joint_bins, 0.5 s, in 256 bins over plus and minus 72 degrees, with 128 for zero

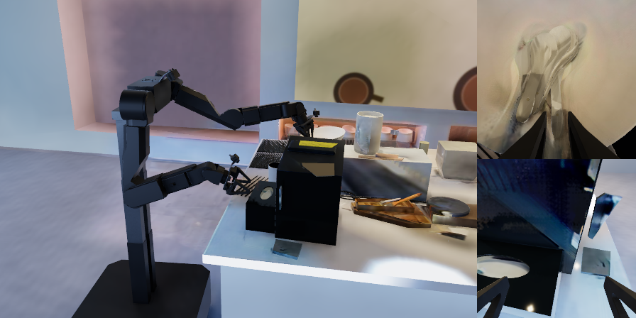R joints 2 5 -1 -113 -6 1 42, 442 -220 206, 93 3 -36, 3 -100 -1, 99. L joints 66 -1 10 34 -1 24 -71, 709 281 264, 45 5 -89, 49 -85 20, 23. Camera 579 -1764 887, -10 93 -34, 99 11 0

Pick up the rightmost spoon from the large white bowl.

128 128 128 128 128 128 128 252 127 128 129 125 129 128 131 62
